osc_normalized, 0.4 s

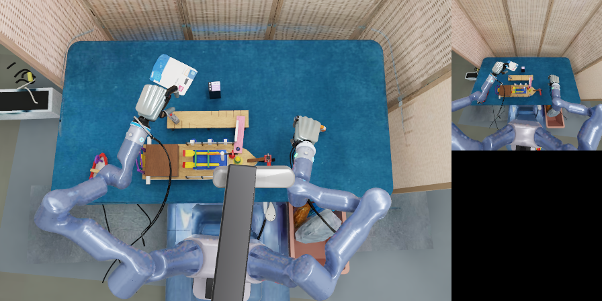R 451 -219 200, 1 41 -91, 99 -14 -5, 44, tips -35 78 133, -33 143 133, -28 83 92, -42 84 79, -72 98 93. L 501 197 331, 19 -65 -74, 87 -23 43, 31, tips 17 80 124, 15 133 127, 15 85 84, 29 85 71, 58 99 87. Camera 167 9 1422, 17 1 -99, 6 -100 0

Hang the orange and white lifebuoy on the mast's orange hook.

[0.089, -0.221, -0.152, -0.008, -0.049, -0.077, -0.11, 0.000, 0.000, 0.000, 0.000, 0.000, 0.000, 0.000, 0.000, 0.000, 0.000, 0.000, 0.000, 0.000, 0.000, 0.000, 0.000, 0.000, 0.000, 0.000, 0.000, 0.000, 0.26, 0.000, 0.000, 0.000, 0.000, 0.000, 0.000, 0.000, 0.000, 0.000, 0.000, 0.000, 0.000, 0.000, 0.000, 0.000]
